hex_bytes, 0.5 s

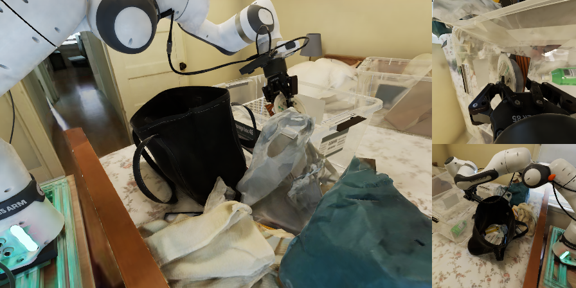R 220 294 735, 22 89 -40, -50 46 74, 54. Camera 532, -2 50 87, 100 4 0

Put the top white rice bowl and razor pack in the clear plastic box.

7F3984AF38027FD7F7D27
